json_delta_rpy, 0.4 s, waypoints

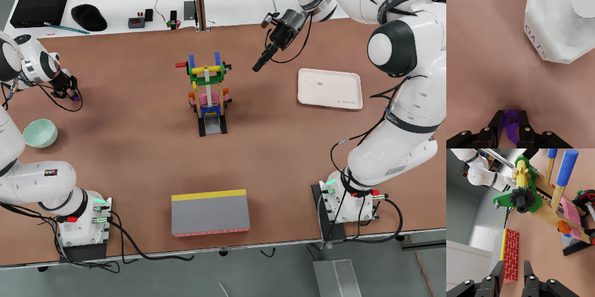R 413 -193 292, -60 67 -44, 61 3 -79, 29. L 560 668 20, 2 0 -100, 76 -65 1, 24. Camera -264 -18 1050, 42 -2 -91, -8 -100 -1

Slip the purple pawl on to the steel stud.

{"right": {"position": {"x": -0.1, "y": 0.1, "z": 0.1}, "grip": 0.33}, "left": {"position": {"x": -2.7, "y": 0.1, "z": 35.1}, "rotation": {"roll": 0.0, "pitch": 0.5, "yaw": 0.0}, "grip": 0.00}}
